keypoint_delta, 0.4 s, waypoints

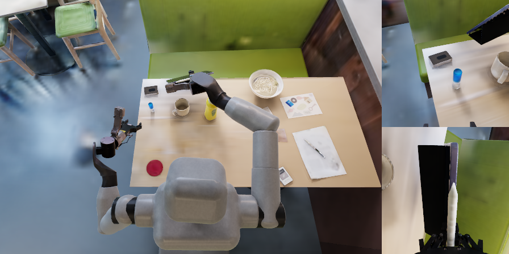R -6 963 714, -15 70 69, -20 -71 68, 11. L -322 1072 498, 21 62 76, 97 -1 -26, 71. Camera 1195, -1 91 41, 100 1 0

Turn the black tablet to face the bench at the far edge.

R476575496541501499553517488
